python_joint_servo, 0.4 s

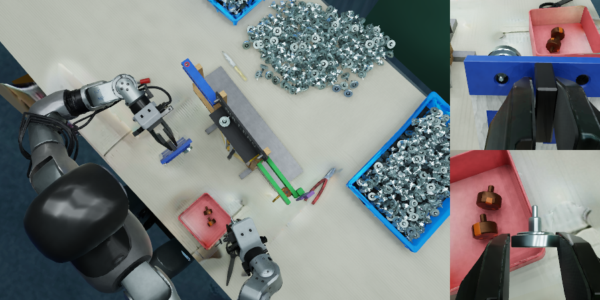R joints 1 -76 3 -17 40 14 61, 191 -176 84, 13 71 -70, 93 -32 -16, 24. L joints -29 65 -15 -17 -43 16 -71, 214 68 150, -9 -92 -37, -100 10 -1, 10. Camera 201 -133 1013, 11 12 -99, 72 -69 0
right.servo_j([0.011, -1.334, 0.046, -0.289, 0.696, 0.245, 1.066])
right.gripper.move(0.024)
left.servo_j([-0.509, 1.131, -0.260, -0.290, -0.758, 0.283, -1.232])
left.gripper.move(0.010)

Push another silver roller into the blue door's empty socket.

right.servo_j([-0.057, -1.203, 0.125, -0.443, 0.706, 0.242, 0.958])
right.gripper.move(0.000)
left.gripper.move(0.000)
